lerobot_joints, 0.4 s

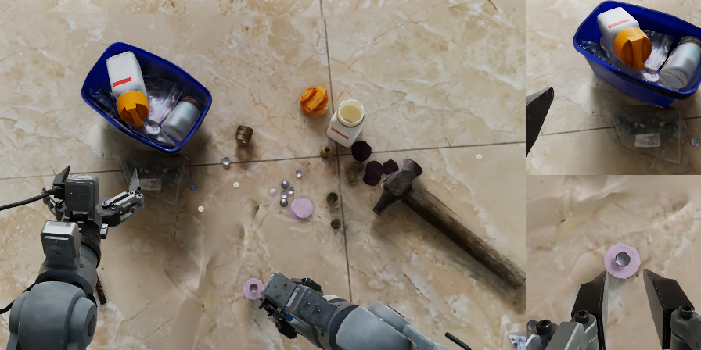R joints -82 57 -12 110 2 -40 -8, 215 -17 103, 31 43 -85, 81 -58 0, 26. L joints 93 -70 -26 -115 -18 28 -6, 417 223 226, 80 -10 -59, -13 -99 0, 101. Camera 128 -2 1329, 23 -2 -97, -8 -100 0
{"right_j1.pos": -81.8, "right_j2.pos": 56.5, "right_j3.pos": -12.1, "right_j4.pos": 110.5, "right_j5.pos": 2.0, "right_j6.pos": -40.5, "right_j7.pos": -8.1, "right_grip.pos": 25, "left_j1.pos": 92.7, "left_j2.pos": -69.6, "left_j3.pos": -26.1, "left_j4.pos": -115.1, "left_j5.pos": -18.1, "left_j6.pos": 28.3, "left_j7.pos": -5.8, "left_grip.pos": 100}

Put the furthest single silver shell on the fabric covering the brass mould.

{"done": true}
